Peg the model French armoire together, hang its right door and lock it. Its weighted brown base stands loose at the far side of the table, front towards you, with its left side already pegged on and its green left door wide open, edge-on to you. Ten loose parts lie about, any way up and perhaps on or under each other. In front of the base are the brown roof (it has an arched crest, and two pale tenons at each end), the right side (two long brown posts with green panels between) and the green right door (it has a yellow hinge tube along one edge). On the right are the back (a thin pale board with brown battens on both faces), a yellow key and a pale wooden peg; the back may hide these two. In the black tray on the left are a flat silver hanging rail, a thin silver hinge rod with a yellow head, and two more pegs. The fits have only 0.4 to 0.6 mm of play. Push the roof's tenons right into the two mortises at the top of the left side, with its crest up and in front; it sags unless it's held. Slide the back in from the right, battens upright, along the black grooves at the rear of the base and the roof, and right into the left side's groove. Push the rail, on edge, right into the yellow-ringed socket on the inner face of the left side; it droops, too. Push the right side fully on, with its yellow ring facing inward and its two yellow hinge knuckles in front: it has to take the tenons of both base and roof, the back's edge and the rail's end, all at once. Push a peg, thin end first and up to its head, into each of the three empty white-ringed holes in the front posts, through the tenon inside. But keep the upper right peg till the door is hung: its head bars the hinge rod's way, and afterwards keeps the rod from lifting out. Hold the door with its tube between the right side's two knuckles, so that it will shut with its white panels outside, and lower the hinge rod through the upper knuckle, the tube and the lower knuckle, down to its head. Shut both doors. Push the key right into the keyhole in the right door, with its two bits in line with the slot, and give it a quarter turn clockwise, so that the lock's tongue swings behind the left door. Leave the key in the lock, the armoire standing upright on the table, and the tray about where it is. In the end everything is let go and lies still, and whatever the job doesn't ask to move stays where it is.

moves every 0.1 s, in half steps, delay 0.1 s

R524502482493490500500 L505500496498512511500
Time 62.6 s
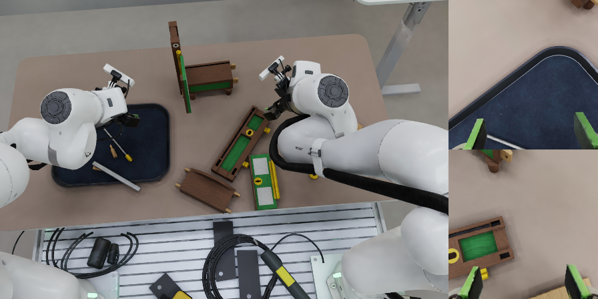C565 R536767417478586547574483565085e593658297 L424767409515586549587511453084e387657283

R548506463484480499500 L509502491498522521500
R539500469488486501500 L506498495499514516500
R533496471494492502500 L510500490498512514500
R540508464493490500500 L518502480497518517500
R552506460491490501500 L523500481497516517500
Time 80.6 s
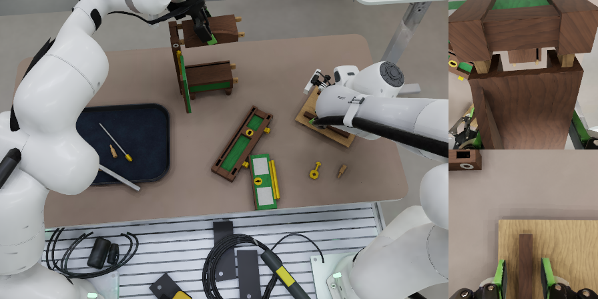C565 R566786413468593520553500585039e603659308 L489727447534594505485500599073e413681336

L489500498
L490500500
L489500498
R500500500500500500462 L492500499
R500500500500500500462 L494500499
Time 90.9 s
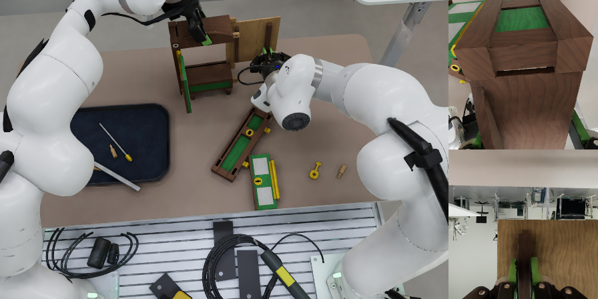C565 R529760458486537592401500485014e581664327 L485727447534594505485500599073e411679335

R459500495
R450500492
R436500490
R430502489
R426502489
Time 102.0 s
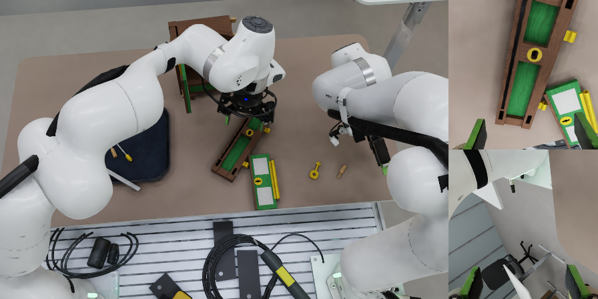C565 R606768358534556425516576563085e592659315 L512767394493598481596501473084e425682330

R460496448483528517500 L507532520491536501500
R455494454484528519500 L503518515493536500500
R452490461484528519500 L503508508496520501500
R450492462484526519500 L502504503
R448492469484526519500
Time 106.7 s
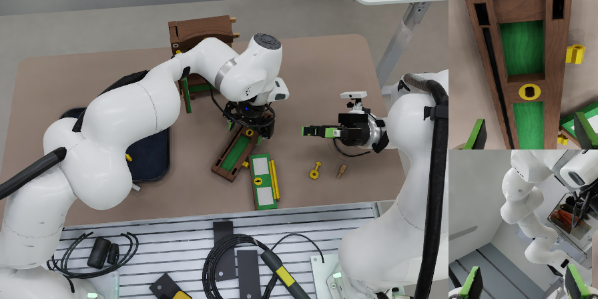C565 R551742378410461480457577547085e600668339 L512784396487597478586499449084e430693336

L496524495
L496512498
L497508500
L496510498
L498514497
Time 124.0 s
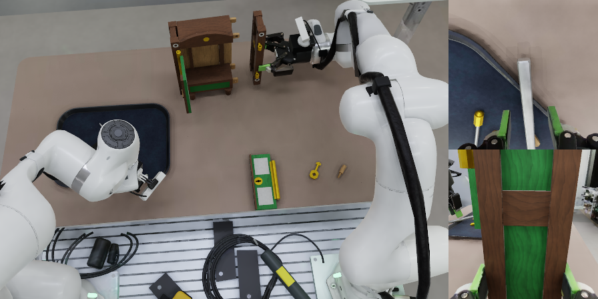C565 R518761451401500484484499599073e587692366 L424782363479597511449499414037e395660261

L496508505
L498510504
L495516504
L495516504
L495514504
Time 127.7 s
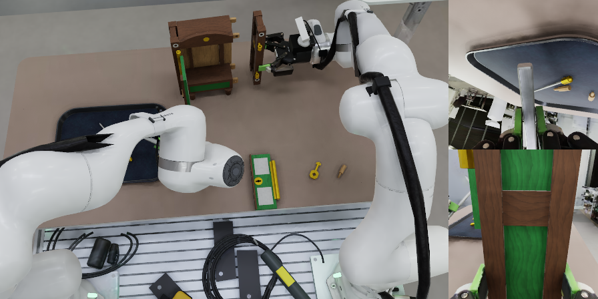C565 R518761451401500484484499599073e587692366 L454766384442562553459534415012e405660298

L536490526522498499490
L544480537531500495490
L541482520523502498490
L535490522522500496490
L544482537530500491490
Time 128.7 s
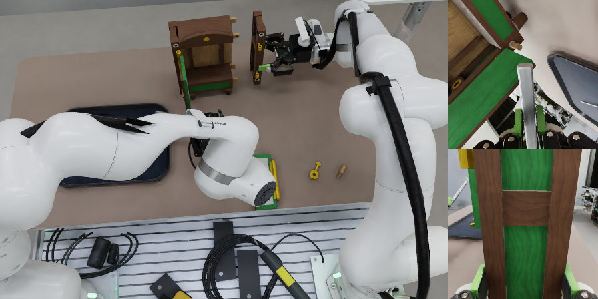C565 R518761451401500484484499599073e587692366 L476757397448538577467574441012e411670322

L555478529534500485490
L555478529533502484490
L554476527533502484490
L551476527533502484490
L551478530532502482490
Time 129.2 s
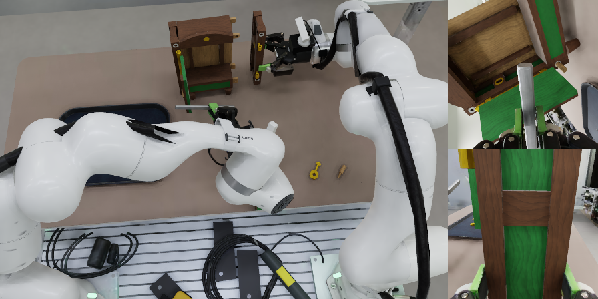C565 R518761451401500484484499599073e587692366 L490751403453520586480592467012e421678327

L549478531530504481490
L545478532530504481490
L544478530532504479490
L527486545524504485490
L510492559513502493490
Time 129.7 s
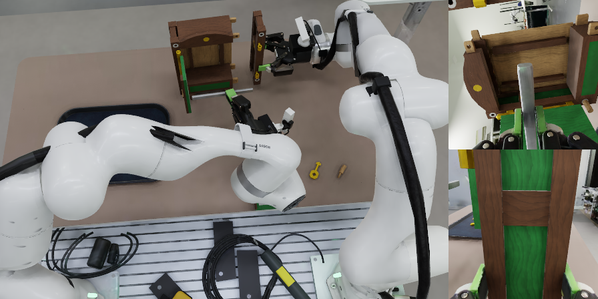C565 R518761451401500484484499599073e587692366 L502745412458504591498600495012e428684330

L499494557506502495490
L500496544
L499500530
L496500532
L498500531
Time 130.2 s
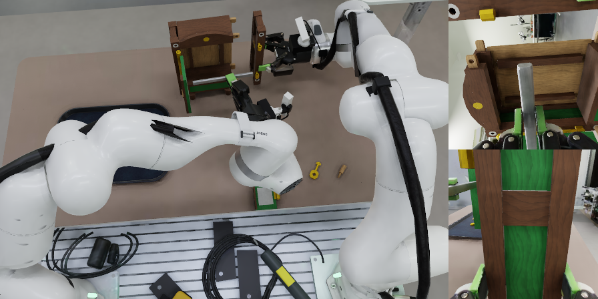C565 R518761451401500484484499599073e587692366 L501744423459501591501600499012e428687332

L501500522
L502500516
L501500514
L499502516
L501502514
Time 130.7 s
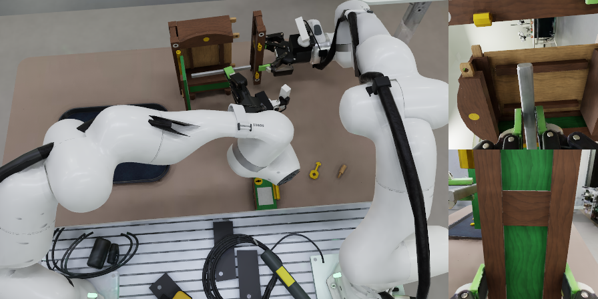C565 R518761451401500484484499599073e587692366 L500744429459501591501600499012e428687334

L502500516
L503500510
L504500505
hold
hold
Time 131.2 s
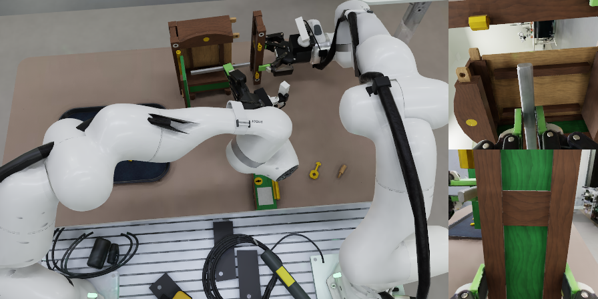C565 R518761451401500484484499599073e587692366 L500744431459501591501600499012e427688334

hold
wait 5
L495500531
L490500559
L491502556
L490502544
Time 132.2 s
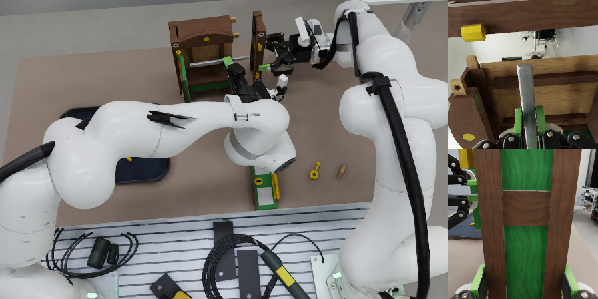C565 R518761451401500484484499599073e587692366 L498744438459501591500600499012e427689336

L488498538
L483498542500502500490
L483502534
L488500511
L489498498
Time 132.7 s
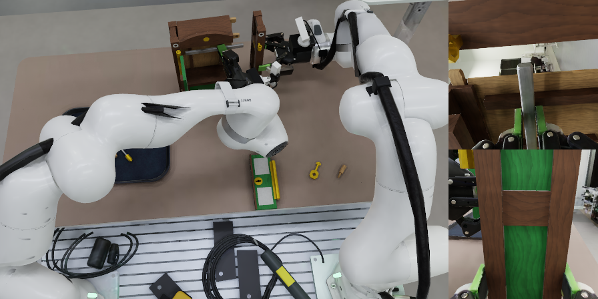C565 R518761451401500484484499599073e587692366 L495744448460501591500600499012e425691338

L489498495
L488500497
R486500498 L490502497
R475500496500500497490 L490502497
R470500497 L489500495
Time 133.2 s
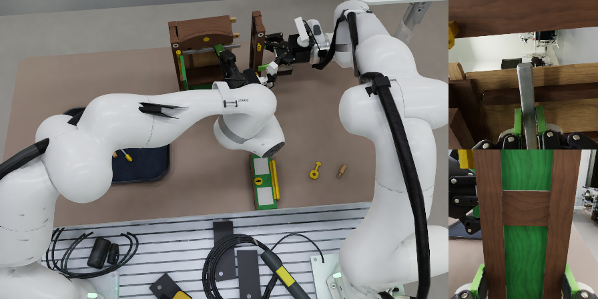C565 R516761451401500483483499599073e586692366 L493744447460500592500600500012e424689338

R478498496 L488500497
R486498498 L490500497
R493500500 L493500497
R490500500 L493500497
R487498499 L492500499
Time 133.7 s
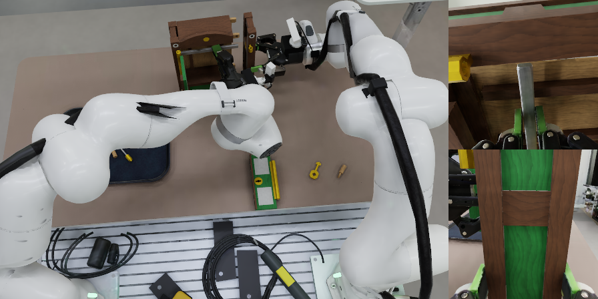C565 R512762450401501483483499599073e584691365 L491744447460500592500600500012e423688337

R483500497500502497490 L492502499
R483500497 L492502499
R492498499 L493500497
L494500499
hold
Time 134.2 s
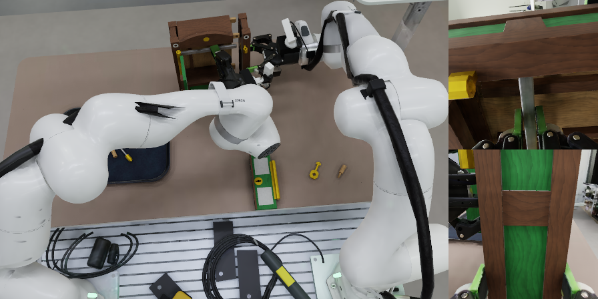C565 R509762450401503484484499599073e583690364 L490744447460500592500600500012e423687337

hold
hold
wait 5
R499498498 L500502497
R499498498500500503490
R492500499
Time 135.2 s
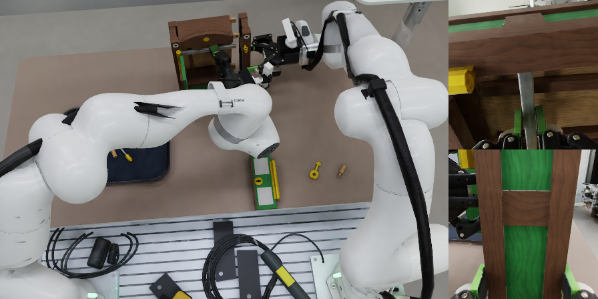C565 R509761450401502484484499599073e583690364 L490744447460501592500600500012e422687337

R489502498
R486502498
R490500500
R493500500
R493500500
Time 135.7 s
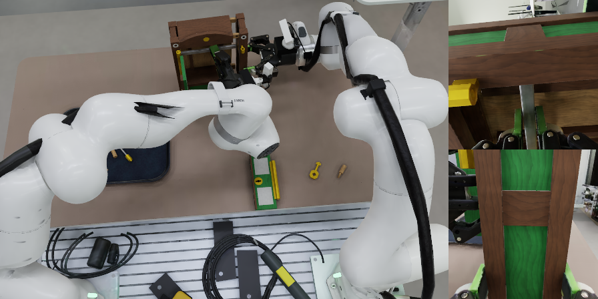C565 R506761449401501484484499599073e583690364 L490744447460501592500600500012e422687337

R492498499
R490498500
R490498500500500503490
R489500498
R488500497
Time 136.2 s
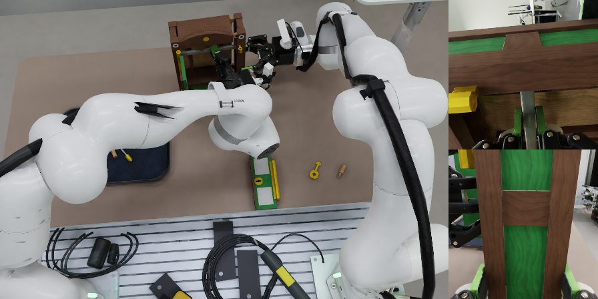C565 R505761449401501484484499599073e582690364 L490744447460501592500600499012e422687337

R486500498500500503490
R489500498
R492500499
hold
hold
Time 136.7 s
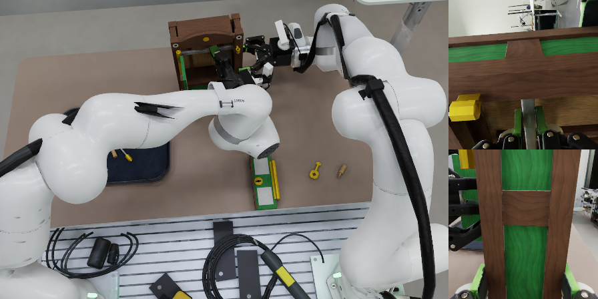C565 R503761449401499485485499599073e582691364 L490744447460501591501600500012e422687337

L501500502500502500518
L501500502500502500518
L500500500500502500518
L496496501501500502509
L498498501
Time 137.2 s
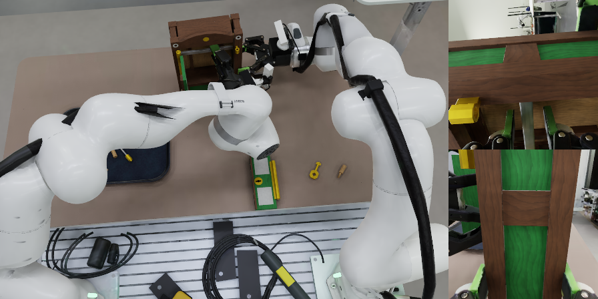C565 R502761449401499484484499599073e582691364 L490744447460501592500600499030e422687337

L498500501
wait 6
R497500500
R494500499
R492500499
R490500500
R490500500
R493500500
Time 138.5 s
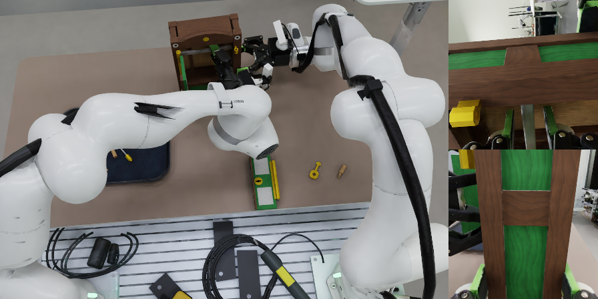C565 R501761449401499484484499599073e581691364 L490744447461500592500600500030e422687337

R496500501
R496500501
R496500501
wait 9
R497500500500500500514
R497500500500500500512
R497500500500500500512
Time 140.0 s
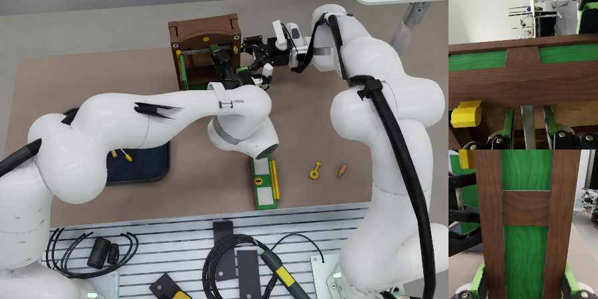C565 R501761449401499484484499599076e581691364 L490744447461500592500600500030e422687337

R502502499500500500507
R507502500
R506502498
hold
hold
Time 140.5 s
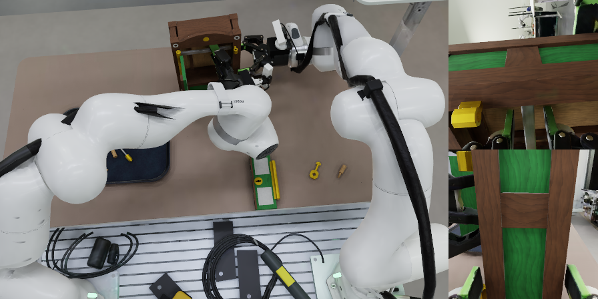C565 R501761449401498484484499599085e582691364 L490744447461500592500600500030e422686336

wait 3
R521500502 L506500474
R542500507 L509500447
R551500505505498494500 L511496426
R539502499511496487500 L509496427
R524500495513496483500 L508500435
R532502482515494477500 L502500434497498485500
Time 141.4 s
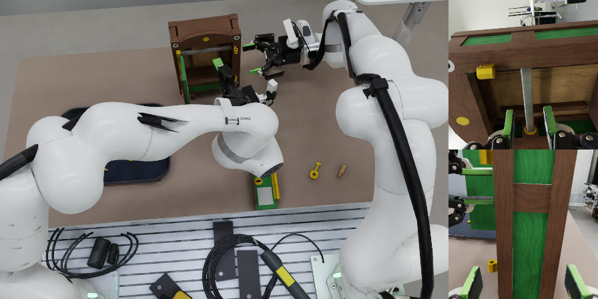C565 R510762449402505483482495598085e584689363 L492744432461501592500600499030e423682331

R545508467519492472500 L500500431493498470500
R552506455520492473460 L490494441491498467495
R549508448519492474460 L481498450491496470495
R535510460512494482460 L481504467492496479500
R534506461511494485462 L483502470493498480500
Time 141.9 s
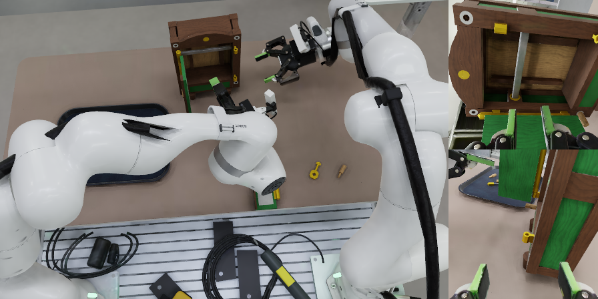C565 R522763440407530478473484595069e585679354 L491744417460516590524597494024e419674323

R542510455513492483471 L479502468494498477500
R551510444513492481480 L474500464492496479500
R549504445513492481488 L471500467492496479500
R546508447512492482500 L469506468494494477500
R546510447512492482500 L465506471494494477500
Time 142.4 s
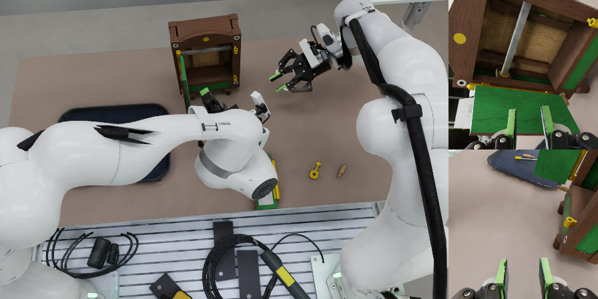C565 R534765428415547475462479590035e588671343 L485744408461529587544589490024e412667314

R530506466507496490500 L480502480496498488500
R530504466507496490500 L479502478496498488500
R541510458509492486500 L469510473494494482500
R551510444512490482500 L458508469492492479500
R530500463507496490500 L475500479495496486500
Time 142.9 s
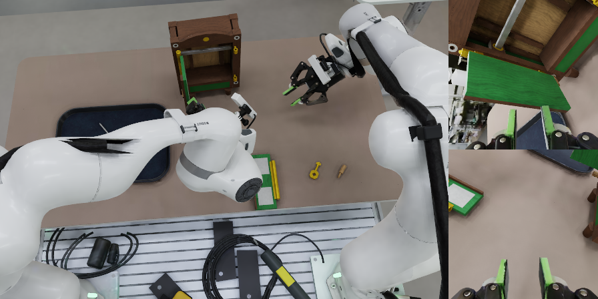C565 R544768417424560474453477585035e590665333 L477746402463540584559580489024e407661302

R528504467506496491500 L476506478495496489500
R540512459508492487500 L466514477493494483500
R552508445510490483500 L455510471492492479500
R532500465507494490500 L470502479496496488500
R531504468507494490500 L472508478495496489500
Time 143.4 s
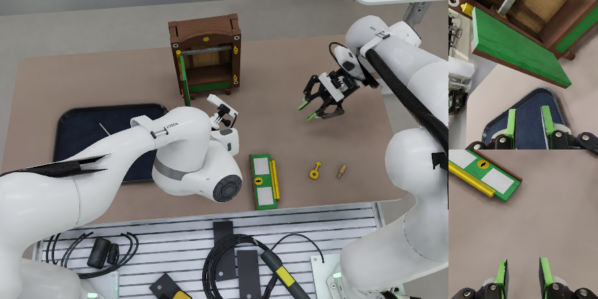C565 R554769406433569474445477580035e594661321 L468747396465550579571569489025e402658286

R541512461508490484500 L465518478493492483500
R551508444510490483500 L451514473493490480500
R530500463507494490500 L470506479496494488500
R533506467506494488500 L473512480495494489500
R541512461508488484500 L463516482491492484500
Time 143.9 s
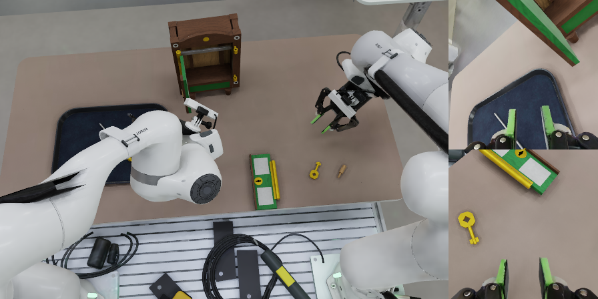C565 R564770396443578474436478574035e597659309 L459750390466558574581558491025e398658273

R550508447510488480500 L449518477492490481500
R532500465506494488500 L470510482495496489500
R531504468507492485500 L470516482495492489500
R542510462508484480500 L456522483492486481500
R540508456509486481500 L451520483490490483500
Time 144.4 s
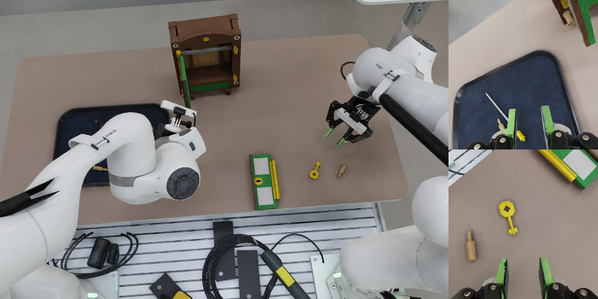C565 R574772386458587473426484565035e600658298 L449754386469567567589545497025e394659265

R534502461509488481500e520508439 L452520481490490483500
R537506466510484476500e519510444 L447528481489484481500
R524504475509488481500 L457524489491488484500
R517502483509486481500 L459522490491488484500
R517504490509480474500 L452528488489482481500
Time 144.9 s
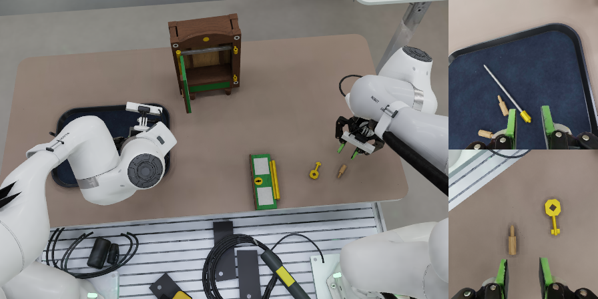C565 R583773377477594476415493553035e603660284 L436760382474578557596528506025e388661259

R508504494506488481500 L460522492491488487500
Re513504491 L468520496491488487500
R506500501e517502500 L465522496488482484500
L466520497489488488500
L476520500492490489500
